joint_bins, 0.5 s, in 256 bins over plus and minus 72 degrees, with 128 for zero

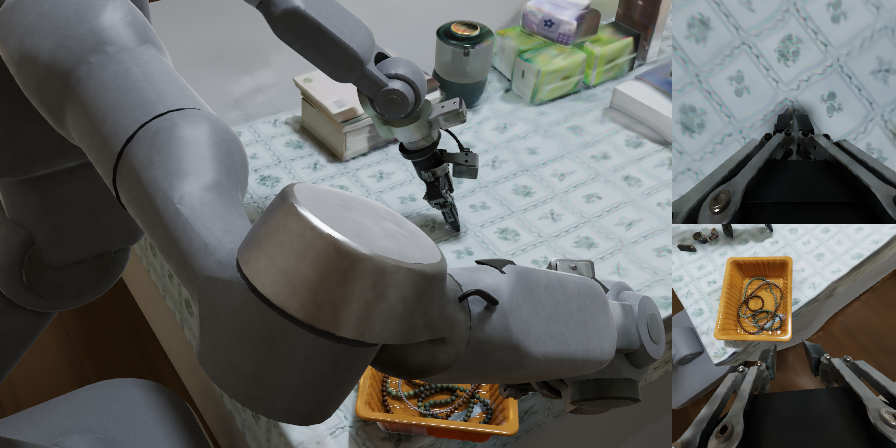R joints 53 1 -117 93 43 -8 -42, 390 -403 173, 25 43 -87, 87 -49 1, 40. L joints -7 -76 84 -51 -91 28 -3, 627 44 11, 34 -24 -91, -61 -79 -1, 7. Camera -126 -854 957, 38 67 -63, 87 -49 0

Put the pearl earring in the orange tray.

128 128 128 128 128 128 128 117 119 132 123 88 107 134 89 0
